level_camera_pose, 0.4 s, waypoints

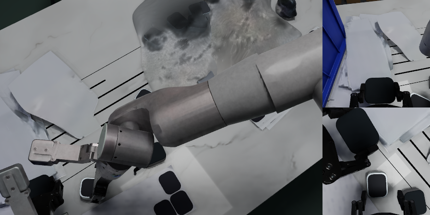R -141 806 216, -34 94 3, 9 0 100, 61. L -256 770 186, -34 60 72, 90 0 43, 58. Camera 864, 0 90 44, 100 0 0
R465702304466594503509500600061 L436693296466560572590500543058

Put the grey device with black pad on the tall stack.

R464702302466594503508500600062 L436693296466560572590500543016
